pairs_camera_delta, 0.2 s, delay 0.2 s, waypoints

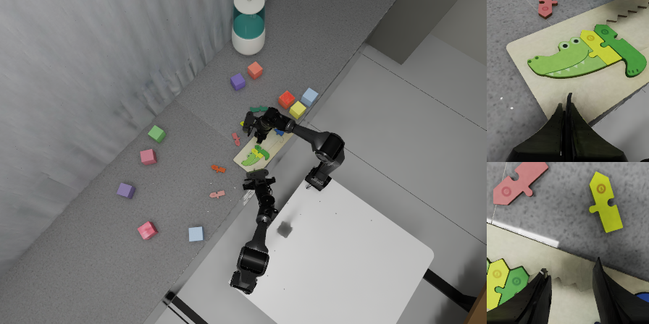R 73 -139 1409, -19 15 97, 30 -93 20, 37. L 53 54 1386, -23 -54 81, 97 -23 12, 0. Camera 1365, 0 -27 -96

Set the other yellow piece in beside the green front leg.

R: position x=-16 y=-35 z=+8 rotation rx=-0.4 ry=-3.6 rz=-11.6 grip=+1 | L: position x=+0 y=+1 z=+2 rotation rx=-0.5 ry=-0.5 rz=-0.5
